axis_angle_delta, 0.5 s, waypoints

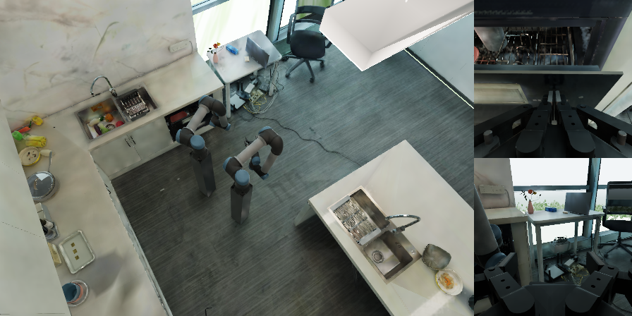R 467 20 82, 66 74 -12, 74 -67 0, 85. L 579 689 -196, 22 71 -67, 95 -30 -1, 1. Camera -773 -823 2602, 35 28 -89, 65 -76 1

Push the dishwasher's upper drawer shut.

right position: 0.0 0.0 0.0; rotation: -0.32 0.32 0.89 0.1; gripper: 8.5
left position: 2.3 7.5 0.0; rotation: 0.92 -0.39 -0.03 3.1; gripper: 0.0
